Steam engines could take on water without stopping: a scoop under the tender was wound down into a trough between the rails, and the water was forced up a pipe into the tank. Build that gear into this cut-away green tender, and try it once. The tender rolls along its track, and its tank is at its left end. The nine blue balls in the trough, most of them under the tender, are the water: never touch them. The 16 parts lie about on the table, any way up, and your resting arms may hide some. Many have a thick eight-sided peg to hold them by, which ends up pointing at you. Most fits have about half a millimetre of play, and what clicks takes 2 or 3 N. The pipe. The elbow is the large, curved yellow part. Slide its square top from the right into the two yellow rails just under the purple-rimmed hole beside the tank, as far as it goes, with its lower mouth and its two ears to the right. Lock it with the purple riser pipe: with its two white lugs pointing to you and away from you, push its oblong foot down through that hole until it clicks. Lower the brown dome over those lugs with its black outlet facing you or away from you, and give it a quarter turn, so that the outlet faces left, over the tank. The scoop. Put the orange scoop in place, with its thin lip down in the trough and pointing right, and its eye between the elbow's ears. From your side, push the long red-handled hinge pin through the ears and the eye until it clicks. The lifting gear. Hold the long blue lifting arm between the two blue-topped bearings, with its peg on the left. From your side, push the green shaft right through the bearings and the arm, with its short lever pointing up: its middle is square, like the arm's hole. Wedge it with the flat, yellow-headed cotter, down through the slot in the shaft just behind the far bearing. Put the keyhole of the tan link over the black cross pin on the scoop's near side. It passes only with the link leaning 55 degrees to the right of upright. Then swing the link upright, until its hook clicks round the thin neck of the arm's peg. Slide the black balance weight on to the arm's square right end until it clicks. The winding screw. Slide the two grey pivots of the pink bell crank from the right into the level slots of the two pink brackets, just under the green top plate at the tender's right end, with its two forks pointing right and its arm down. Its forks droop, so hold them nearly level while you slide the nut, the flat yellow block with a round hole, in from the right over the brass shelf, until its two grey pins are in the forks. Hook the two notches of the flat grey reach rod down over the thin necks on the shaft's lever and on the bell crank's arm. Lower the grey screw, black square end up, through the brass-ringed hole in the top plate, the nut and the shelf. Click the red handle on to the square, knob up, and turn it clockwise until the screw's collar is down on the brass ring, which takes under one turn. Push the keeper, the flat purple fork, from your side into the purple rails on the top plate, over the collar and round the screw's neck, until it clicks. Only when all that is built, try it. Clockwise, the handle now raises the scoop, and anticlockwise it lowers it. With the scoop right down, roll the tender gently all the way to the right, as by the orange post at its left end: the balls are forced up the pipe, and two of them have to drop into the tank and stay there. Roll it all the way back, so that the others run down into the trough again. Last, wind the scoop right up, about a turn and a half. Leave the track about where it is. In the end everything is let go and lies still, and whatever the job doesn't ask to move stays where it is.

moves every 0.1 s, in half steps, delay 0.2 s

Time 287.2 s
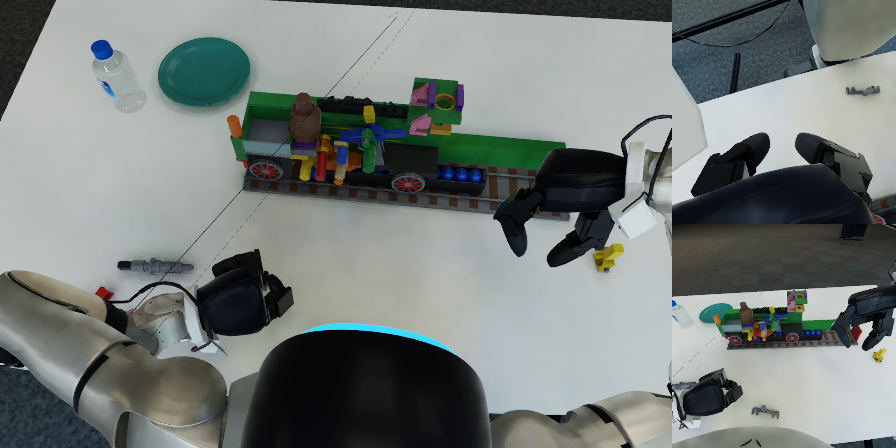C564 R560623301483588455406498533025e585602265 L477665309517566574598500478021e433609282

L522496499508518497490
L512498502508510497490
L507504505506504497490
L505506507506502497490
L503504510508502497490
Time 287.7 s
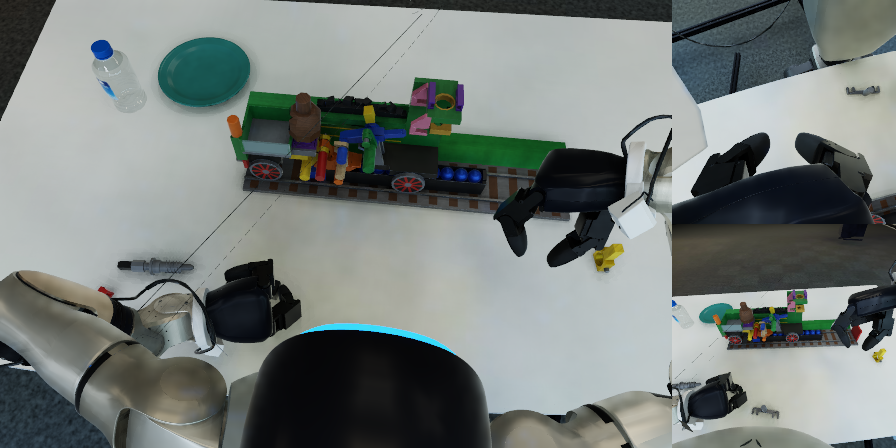C564 R560623301483588455406498533025e585602265 L481668307525566571595499468021e433611283

L503504510507500495490
L503500510505500495490
L501494510506498497490
L501490510506498497490
L501490510506498497490
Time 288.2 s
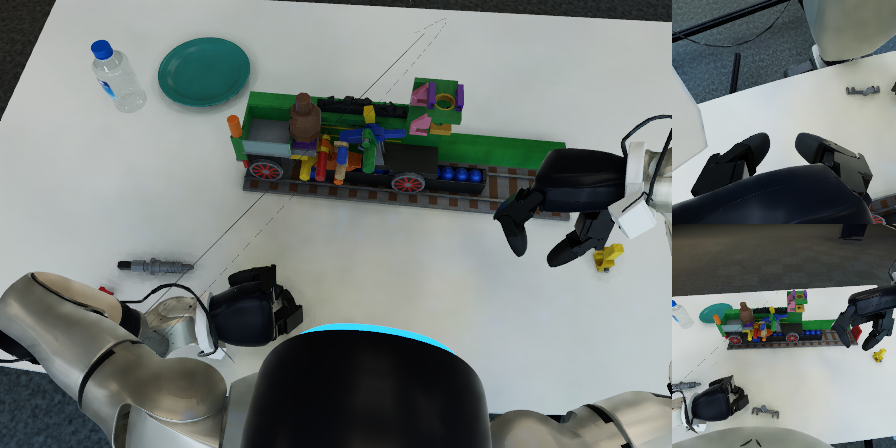C564 R560623301483588455406498533025e585602265 L481670307526565571594499466021e434614283

L503490510506498497490
L501490510506498497490
L503490508506500497490
L503492504
L502496502
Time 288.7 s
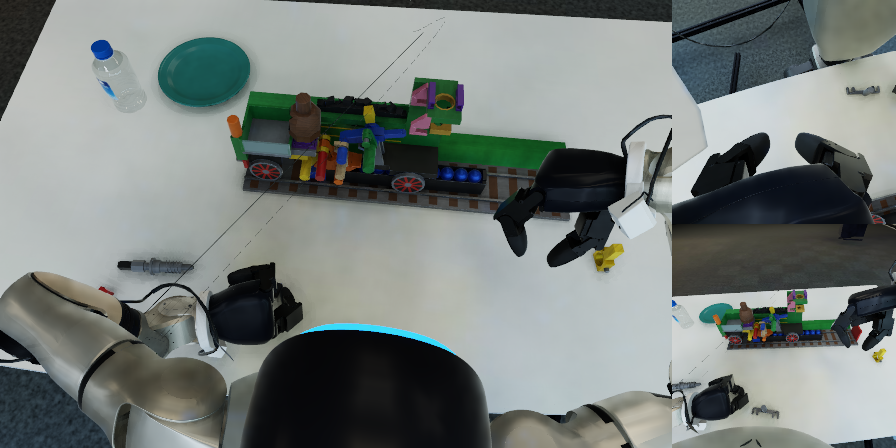C564 R560623301483588455406498533025e585602265 L481669308525564573595499468021e434614283

hold
hold
hold
hold
L500504500500500498490
L500508500
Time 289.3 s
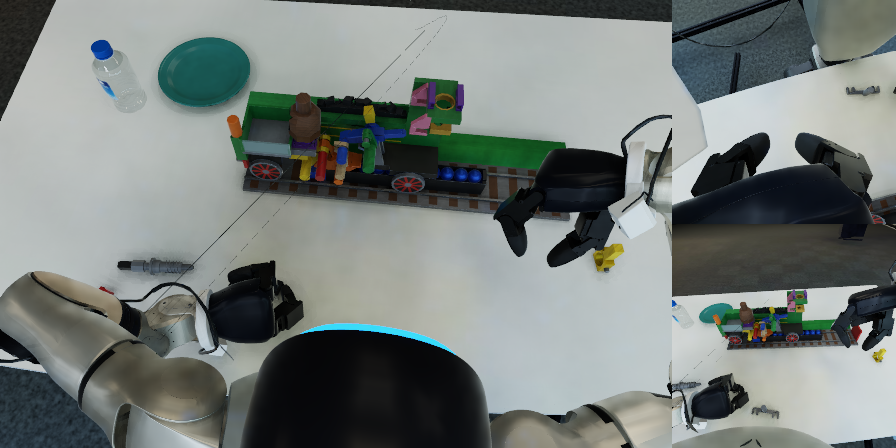C564 R560623301483588455406498533025e585602265 L482669308526563573594499467021e434614283

L498512502497498496490
L496514503
L496514503
L496514503497496496490
L496510503
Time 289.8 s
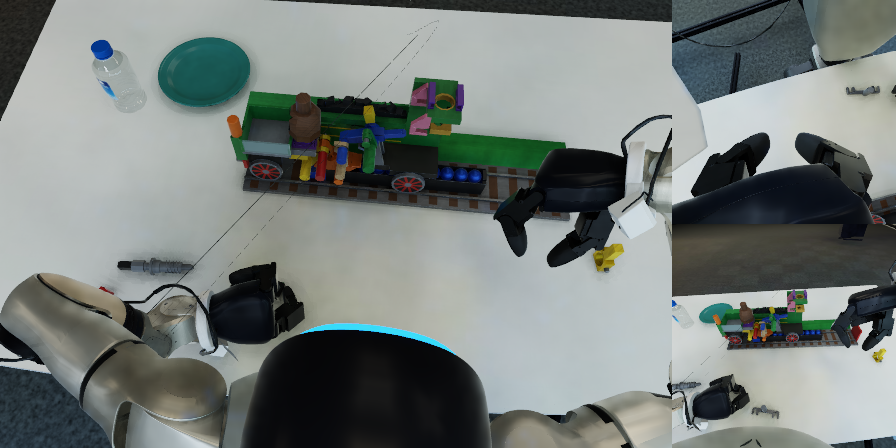C564 R560623301483588455406498533025e585602265 L482671308528562573594497466021e435615284

L494506503
L496506501
L496506499
L496506499
L496506499
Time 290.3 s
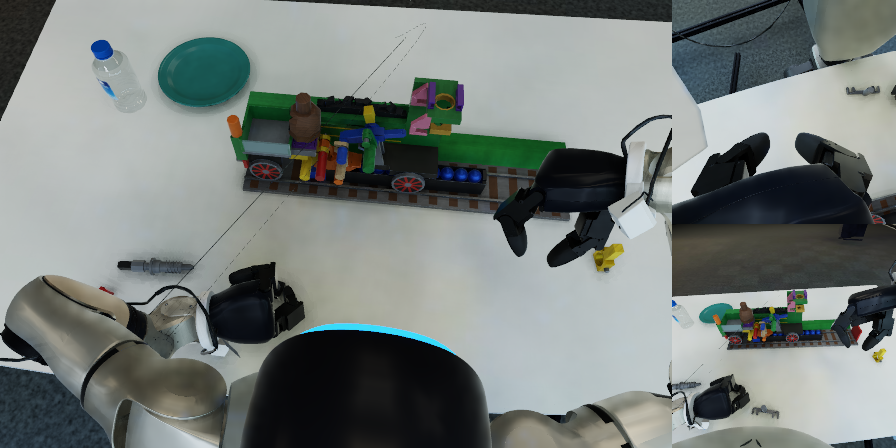C564 R560623301483588455406498533025e585602265 L482671308529562573594495467021e435617283

L496506499
L496506499
L500500500500500500490
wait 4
L500498500
L500498500500500500520
L500498500500500500520
L500498500500500500516
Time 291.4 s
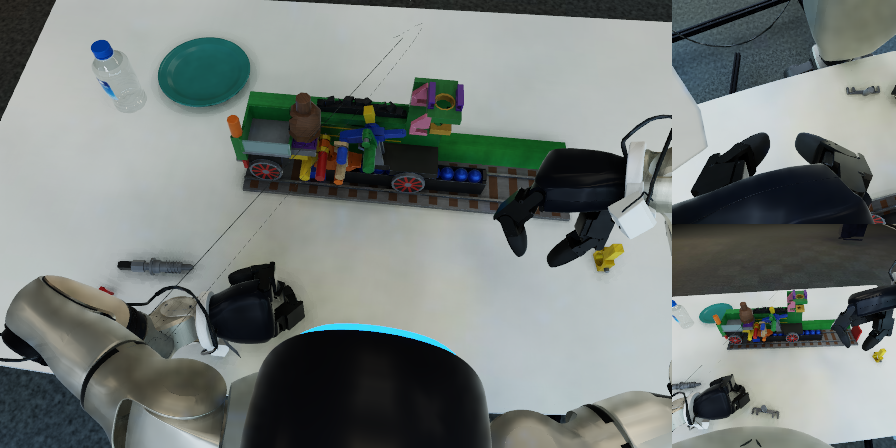C564 R560623301483588455406498533025e585602265 L482671308529562573594494467021e435617283

L502496502502500498510
L502496502502500498508
L502496502502500498507
L502496500500500498506
L502498500500500500505
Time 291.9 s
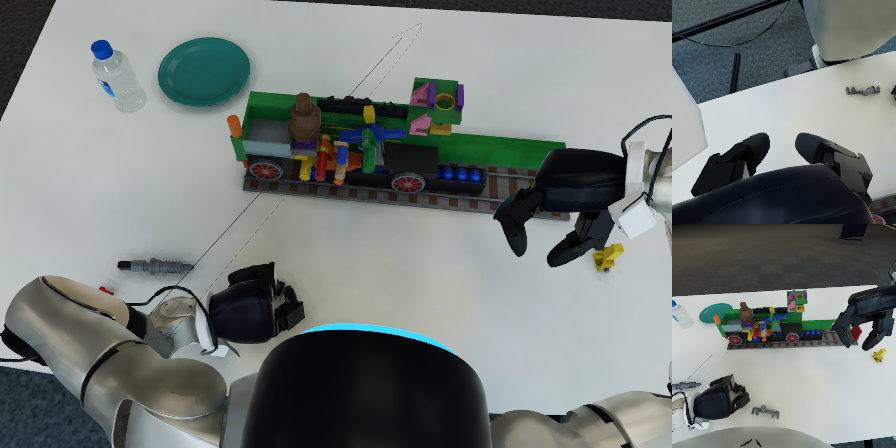C564 R560623301483588455406498533025e585602265 L482671308528562573594495468030e435616283

R480508503 L496486484500500500505
R460518506 L487474469500500500505
R438528507498500498505 L482464458495504493505
R428534508498500498505 L477462455490506487505
R439530509498500498505 L480468462488506488505
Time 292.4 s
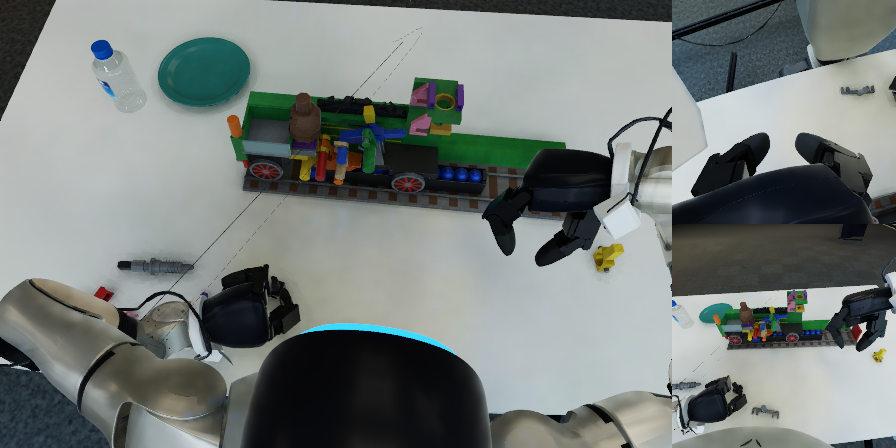C564 R554625302482588455406497533025e584602265 L479667305528563573595494469031e433613281

R439530509500500498506 L479478469484502484500
R435532512500502498506 L476484473479500481500
R429532510500502498506 L470486476477498479500
R427532513502502498507 L470488476476496477500
R427532513502502498507 L470490476476492477500
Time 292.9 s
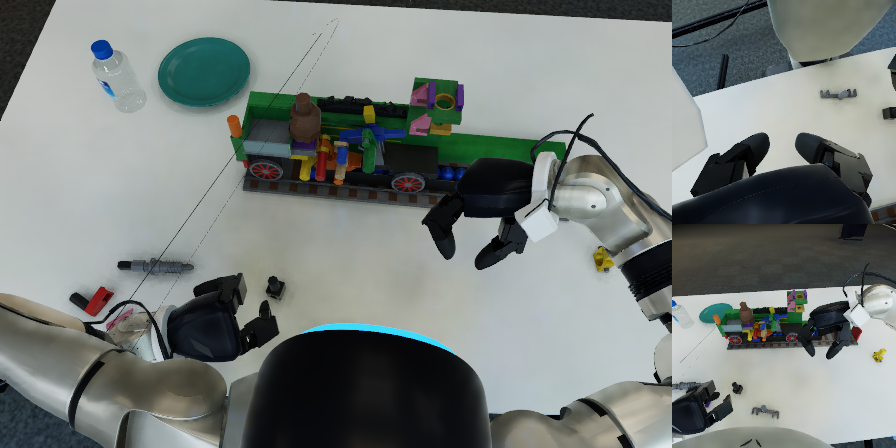C564 R538632304482587453406498533026e582604270 L474661299538565566592478468031e429607275

R429532512502500498507 L469490478479490479500
R429530514502502498508 L467492481481488481500
R429530514504502497507 L467494481481488481500
R429530514504502497506 L467494483481488481500
R431530514504502497506e459528540 L474482500491490481500
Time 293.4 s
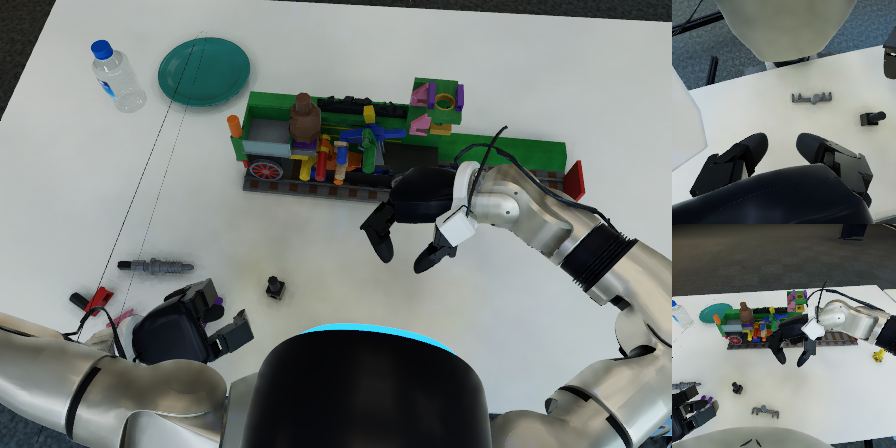C564 R521639306481586452406498533029e576608278 L467660292544570557589458483031e427605268

R430530516504502497506e455530539 L481466525505492481500
R430526520506504499505 L476466530508490483500
R432526522506504499505 L473470522506488485500
R432530520504504497505 L469480509498486488500
R434530520504504497505 L467488497492484489500
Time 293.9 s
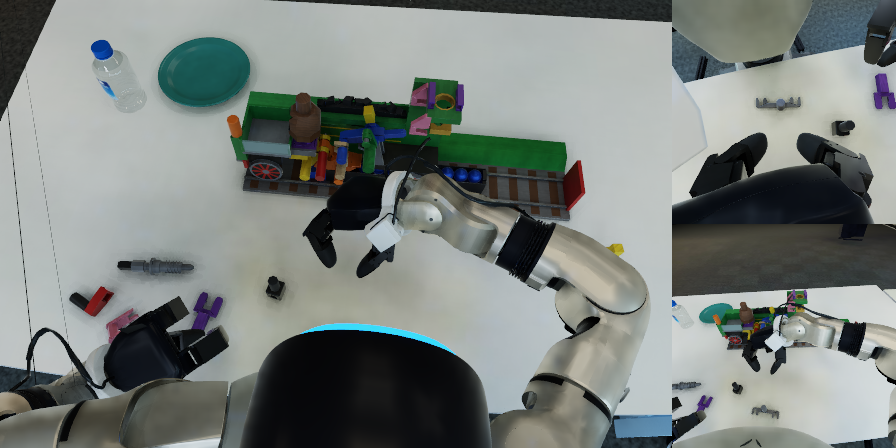C564 R504646308482586452405498532030e565613287 L461658289548568555582442500031e426609249

R434530520506504497505 L466494489488480488500
R432528522506502499505 L465498483486476486500
R448522518506502497505 L471498484486482490500
R456518519506502497505 L467500483486476490500
R458518516506502499505 L463502479484470488500
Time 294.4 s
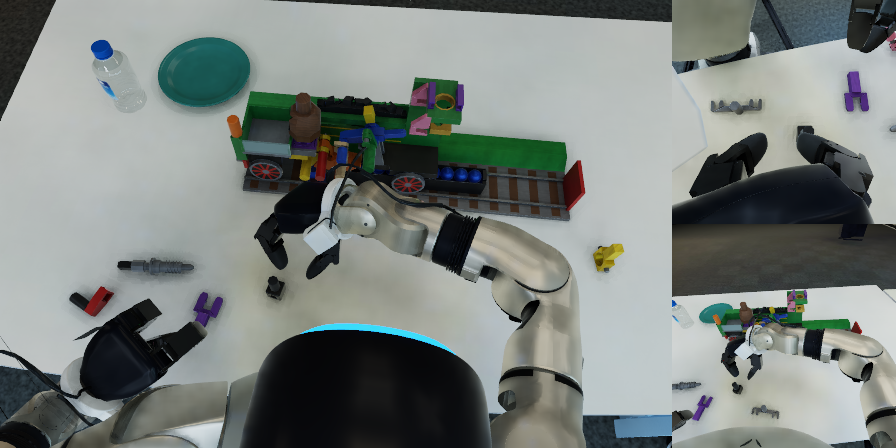C564 R488653309482585451405498532030e552617292 L456656287547567558574434516031e428612237

R469512513506500499505 L456504478482460486500
R489504510506500499505 L456504478484458486500
R501500504506498497505 L456506476484456490500e529504451
R498498502504498499505 L454508476485456494500e535506446
R498498502504498499505 L454510474484456498500
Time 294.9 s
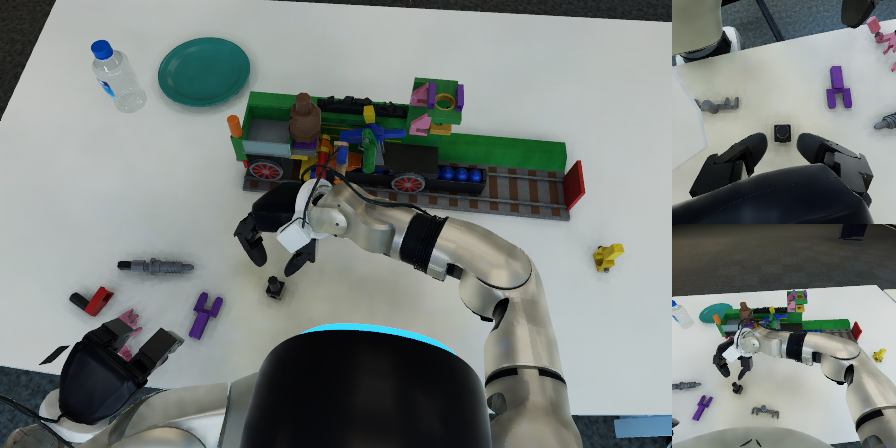C564 R483656311481586452406499534030e546619293 L448657283538569562560431540031e432612230

R498498502504498499505 L454512474484458500500
R498496500504498499505 L458512474486458504500
R498498500502498500505 L462510477489464506500
R498498498502498500505 L469510480491470507500e532504469
R500500500500500500505 L478506485493480505500e527508476
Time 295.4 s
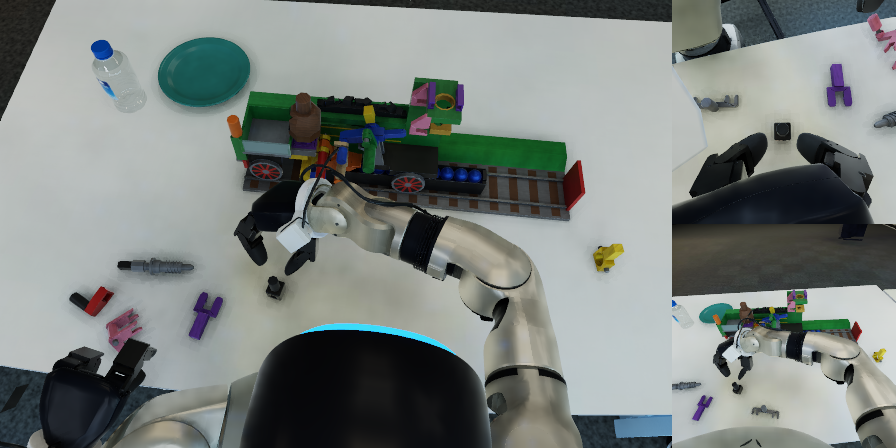C564 R483655312482587453406498533030e546619293 L440659278519575564544435562031e438613221

R500500500500500500505 L484506484493486505500
R500500500500500500505 L486508486491490505500
R500500500500500500505 L483510482491486507500
R500500500500500500505 L481510483491484507500
R500500500500500500505 L481508481493484507500
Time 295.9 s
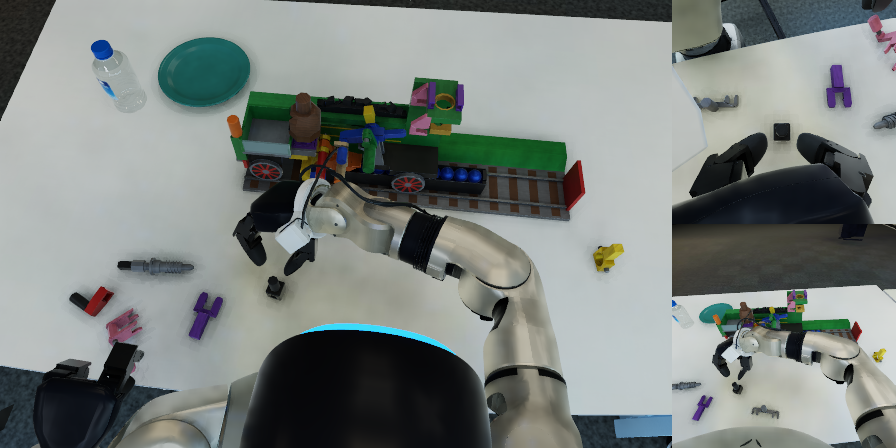C564 R483655312482587453406498533030e546619293 L437661277509576564538438569031e442614218

R500500500500500500505 L483508482493488507500
R500500500500500500505 L488504484493492505500e516502488
R500500500500500500505 L492504485494496503500e515500490
R500500500500500500505 L496502488
R500500500500500500505 L496502488494498503500
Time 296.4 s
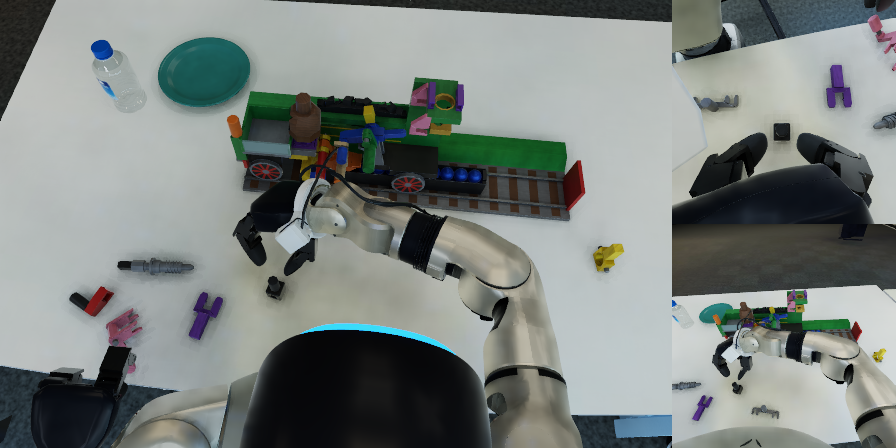C564 R483655312482587453406498533030e546619293 L435662276502577563534440572031e444615216

R500500500500500500505 L494502487494498503500
R500500500500500500505 L494502489494498503500
R500500500500500500505 L495500493
R500500500500500500505 L497500494
R500500500500500500505 L499500496
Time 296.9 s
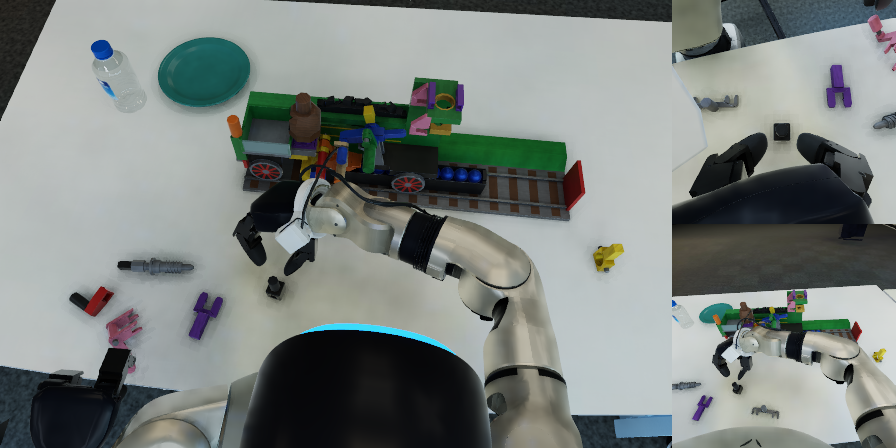C564 R483655312482587453406498533030e546619293 L434662275501578562535442573031e445615216

R500500500500500500505
R500500500500500500505
R500500500500500500505
R499512492500500500505
R498522486500500498505
R498530484500500498505
R498528486498502498505
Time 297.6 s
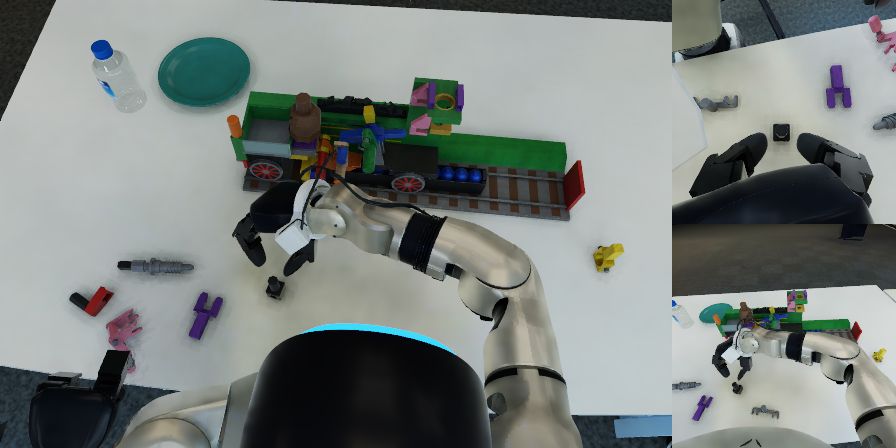C564 R483657311482587454406498533030e546619293 L434662275501579561535442574031e445615216

R498524486498502500505
R498520488498500498505
R497520490500500498505
R499520492500500500505
R499522492498502500505
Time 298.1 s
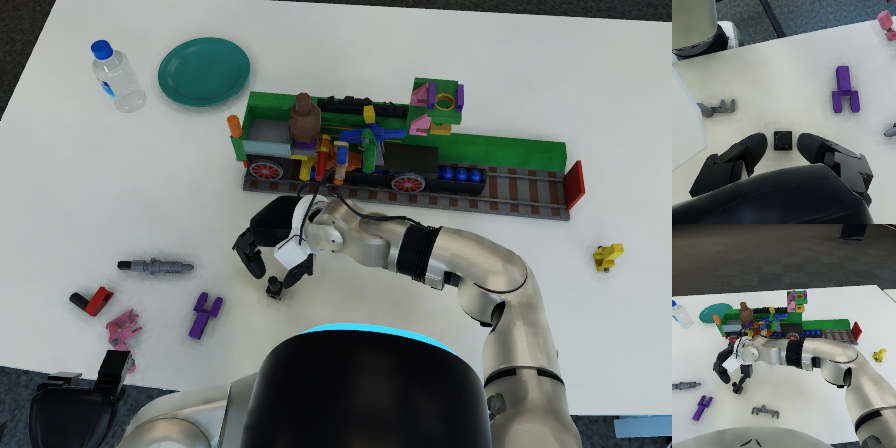C564 R482661308483587454406499533030e546621292 L434662275501579561535442574031e445615216

R499516492498502500505
R499510496500500498469
R499506496500500498469
R501506496498500498480
R501504496498500500490
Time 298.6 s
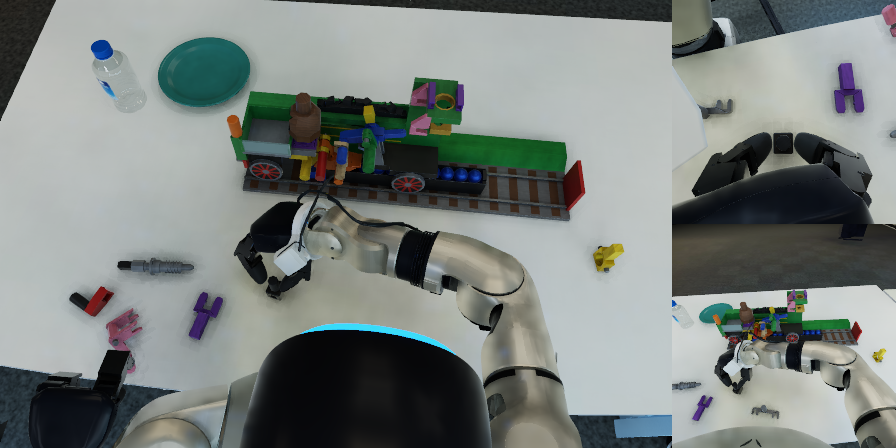C564 R482663308482587454406499534013e545623292 L434662275501579561535442574031e445615216

R499504496498500500490
R499504496498500500490
R502504498
R502504498
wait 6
R502488498
R502474498
R511450494511506504490
R518430495522512511490
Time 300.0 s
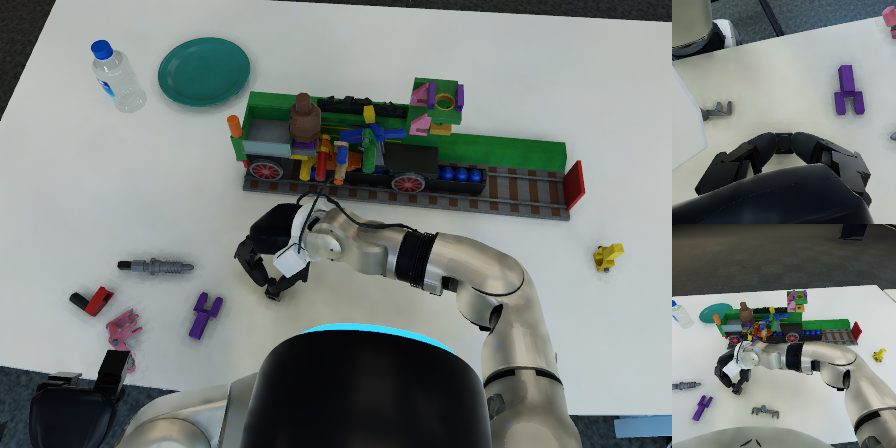C564 R482663307484587453406500533013e548622292 L434662275501579561535442574031e445615216

R525428494531516516490
R527432494535516519490
R533438503541518520490
R531440506541518520490
R531446508541518520490
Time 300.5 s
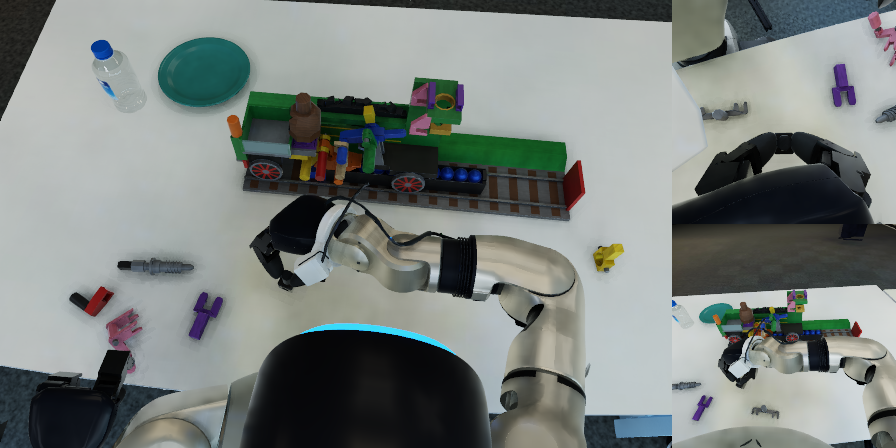C564 R490651306471592474411485544013e558618290 L434662275501579561535442574031e445615216

R534448513541518520490
R537450517541518520490
R537452519543520520490
R539456521543520520490
R540462524543520520490
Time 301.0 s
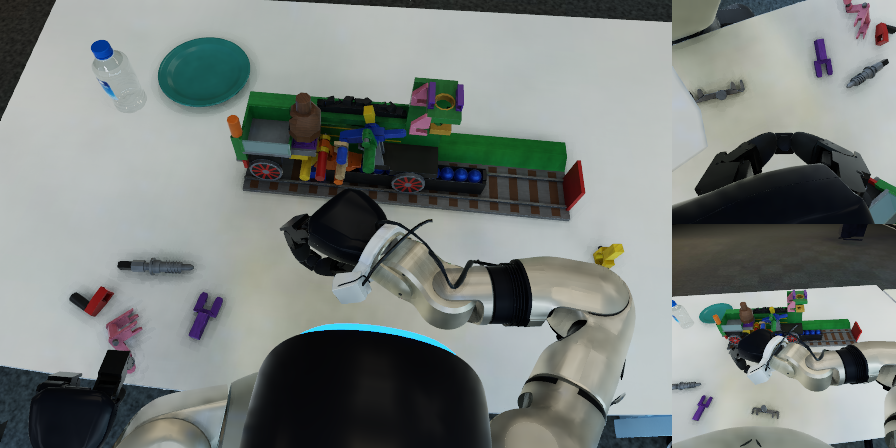C564 R499642309457590505422460549013e569618284 L434662275501579561535442574031e445615216

R541468528543518518490
R541470530543518518490
R543472532543518516490e525524462
R543476534543518516490e521528463
R542474540545518518490
